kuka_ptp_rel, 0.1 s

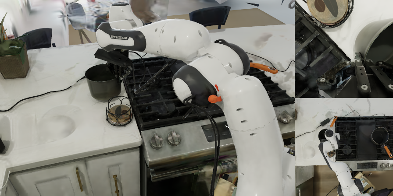R joints -13 31 -12 -74 10 108 58, 686 -249 110, 6 4 -100, 99 11 6, 3. Camera 83 480 757, 41 -66 -62, -85 -53 1

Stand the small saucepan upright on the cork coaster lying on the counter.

PTP_REL {A1 0.06, A2 0.01, A3 -0.01, A4 -0.41, A5 0.01, A6 0.51, A7 0.07}
GRIP(0.4)
